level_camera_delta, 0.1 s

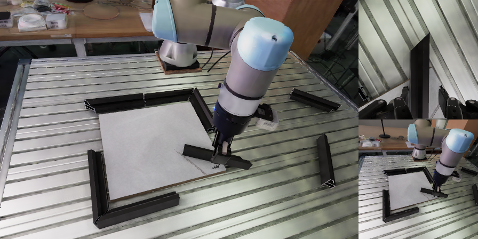R 150 444 319, 0 100 0, -18 0 -98, 48. Camera 494, 9 72 69, 99 -13 0

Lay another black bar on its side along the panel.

R500500500500500500460
